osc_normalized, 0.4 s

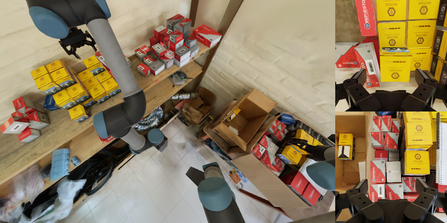R 427 -376 460, 34 -5 -94, -14 -99 0, 85. L 57 824 634, 4 17 -99, -98 20 0, 85. Camera -56 142 1049, 30 25 -92, 65 -76 1

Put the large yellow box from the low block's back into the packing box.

[-0.001, 0.000, -0.002, 0.000, 0.000, 0.000, -1.00, -0.025, 0.109, -0.025, 0.001, 0.000, 0.004, -1.00]
